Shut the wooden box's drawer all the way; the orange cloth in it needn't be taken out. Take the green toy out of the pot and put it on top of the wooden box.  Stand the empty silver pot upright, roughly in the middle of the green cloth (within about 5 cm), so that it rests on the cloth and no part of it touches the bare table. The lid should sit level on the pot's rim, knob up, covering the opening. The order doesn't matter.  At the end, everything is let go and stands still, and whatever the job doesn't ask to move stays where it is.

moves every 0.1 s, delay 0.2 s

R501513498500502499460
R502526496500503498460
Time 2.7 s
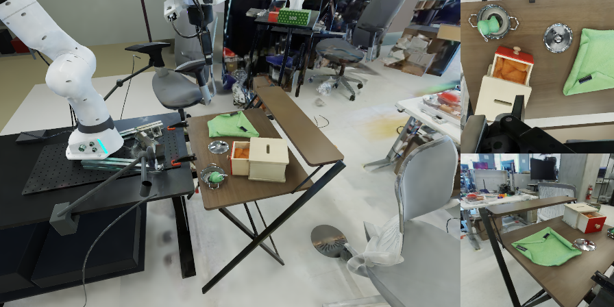C541 R480576454508599507479495598088e355501446

R503539493499505497460
R504548491499506497460
R504551489499507496460
R504551488498507496460
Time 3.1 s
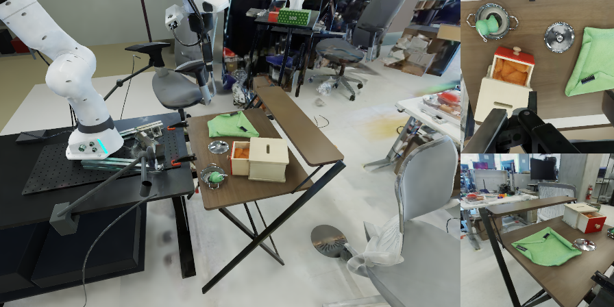C541 R481582454509599507481495598061e355501446

R503550487498507496460
R503549487498507496464
R503549486498507496473
R503549486498507496483
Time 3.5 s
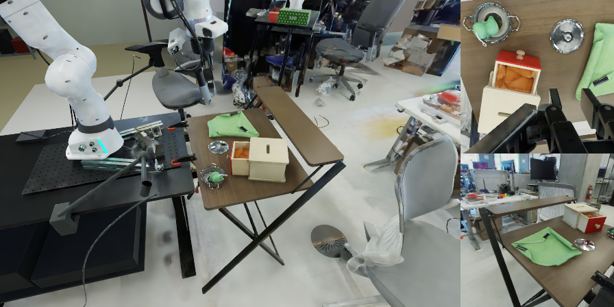C541 R482597452512599506486495599022e358501447

R504549486498507496492
R504549486497507496500
R504549486497507496500
R504550487497507496500
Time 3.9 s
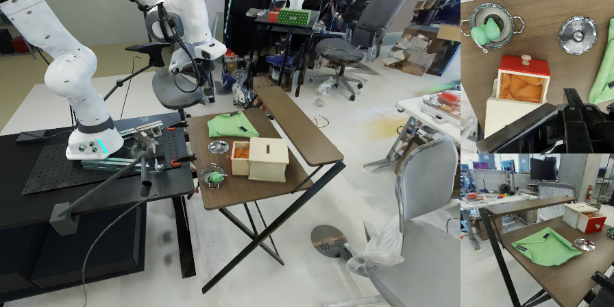C541 R483612449515599505492496600000e363501448

R504550487498507496500
R504550486498507496500
R505550486498507496500
R505549487498507496500
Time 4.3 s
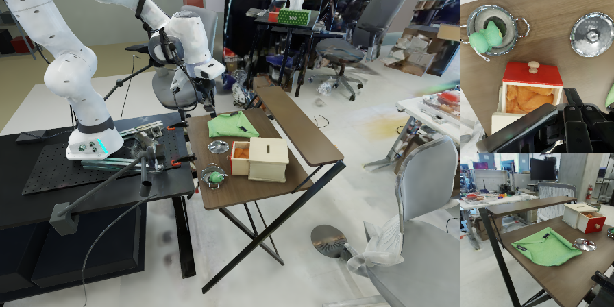C541 R484627447519598503498498600000e372501449

R505546489499507496500
R505540490499506496500
R504533491499506497500
R503524492500505498500
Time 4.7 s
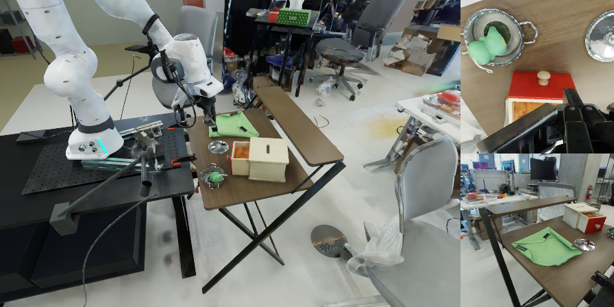C541 R485642444522597500504500600000e385503450

R503519493500504498500
R504515494500504497500
R504513495500502497500
R503512496500502498500
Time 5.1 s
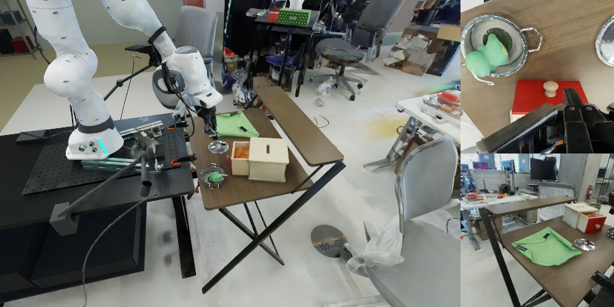C541 R485649442523597498508500600000e392505451

R503511496
R503510496500501498500
R504509496
R504508496
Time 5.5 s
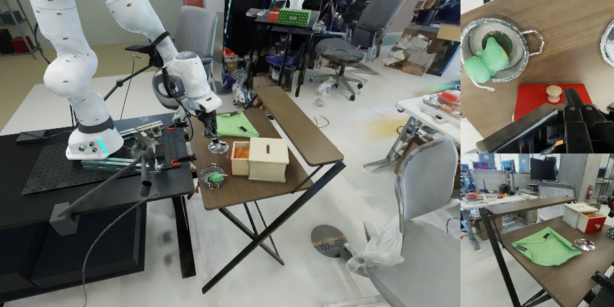C541 R485653442524597498510500599000e396506451

R503505496
R504503496
R504501496
R504500497
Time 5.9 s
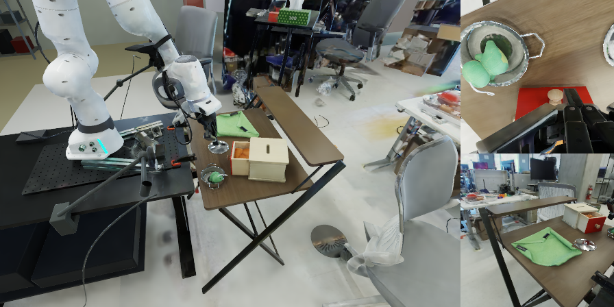C541 R485655442524597498511500599000e398507451

R504499497
R504499497
R504500497
R503500498
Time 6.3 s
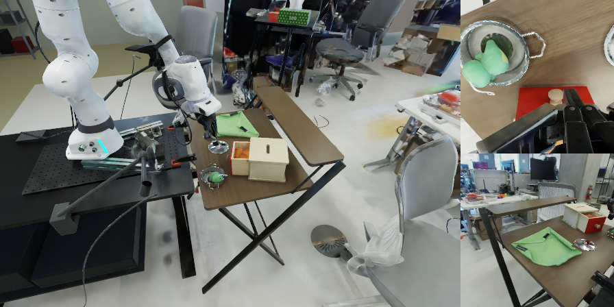C541 R485655441525597498511500599000e398507451

R502501499
hold
hold
hold
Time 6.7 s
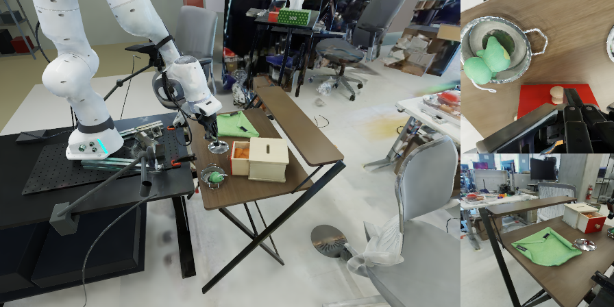C541 R486655441525597498510500599000e399508451

hold
R502512500
R504525499
R507539499
R509549498
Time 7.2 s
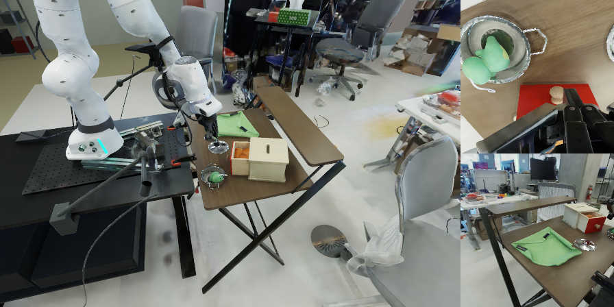C541 R486656441526597498510499599000e401509451

R510545498
R518536497
R527526497
R536514496
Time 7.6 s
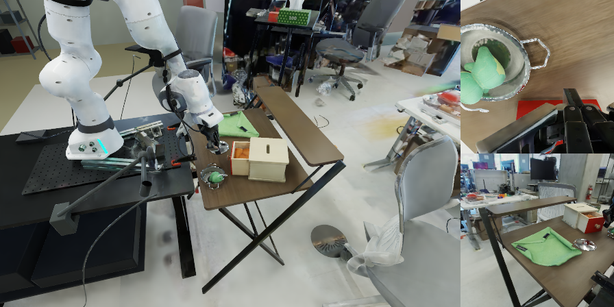C541 R488668440525597498511500599000e411515449

R540507496
R539503496
R535502496
R529501496
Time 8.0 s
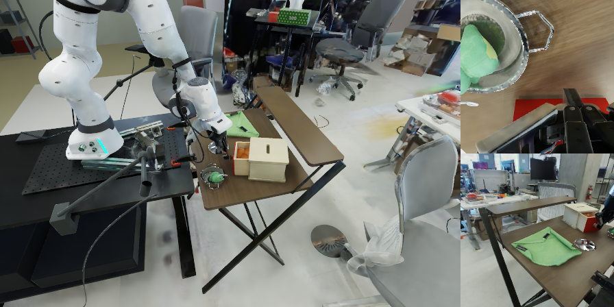C541 R497672440527596498511499599000e419521448

R521501496
R517501497
R513501498
R511501498
